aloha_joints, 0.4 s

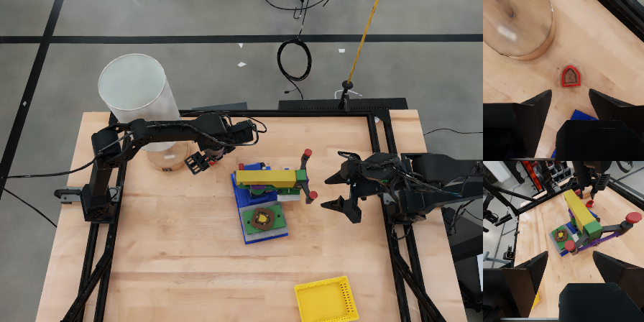R joints 0 45 40 -35 0 23, 3 -196 213, 1 75 -66, 92 -26 -28, 70. L joints 23 119 88 -62 -14 -106, 173 120 69, 20 12 -97, 61 -79 2, 56. Camera -271 15 1049, 40 1 -92, 1 -100 -1
[0.393, 2.081, 1.539, -1.078, -0.247, -1.851, 0.70, 0.004, 0.789, 0.700, -0.618, -0.005, 0.397, 0.88]

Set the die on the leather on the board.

[0.401, 2.125, 1.582, -1.104, -0.253, -1.903, 0.72, -0.002, 0.773, 0.690, -0.618, -0.010, 0.397, 0.86]
